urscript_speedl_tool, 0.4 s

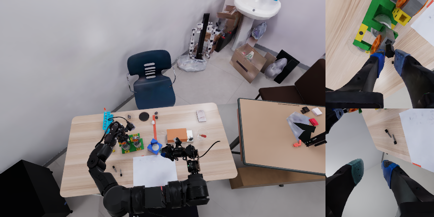R -38 1061 292, -90 43 10, 38 86 -33, 24. L -275 1075 385, 1 100 1, 66 0 -75, 11. Camera 1251, -2 87 50, 100 2 0

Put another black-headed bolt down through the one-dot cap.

speedl(in_tool([0.000, 0.000, 0.000, 0.00, 0.00, 0.00]), a=5) # right
rq_move(190) # right
speedl(in_tool([0.001, -0.001, 0.001, 0.00, 0.00, 0.00]), a=5) # left
rq_move(188) # left
